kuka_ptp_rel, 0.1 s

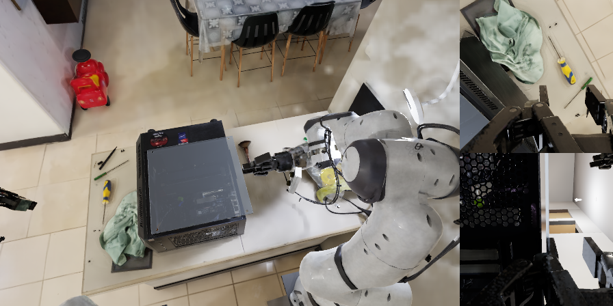R joints -26 17 11 -139 74 87 -67, 428 -155 221, 1 100 -1, 1 1 100, 31. L joints 124 73 -135 -129 43 81 9, 352 462 423, 15 -9 -98, 53 85 0, 41. Camera 4 0 1041, 52 -12 -85, -22 -98 0

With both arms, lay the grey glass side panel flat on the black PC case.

R: PTP_REL {A1 0.07, A2 -0.11, A3 0.05, A4 -0.10, A5 0.10, A6 0.01, A7 0.01}
R: GRIP(30.3)
L: GRIP(40.3)
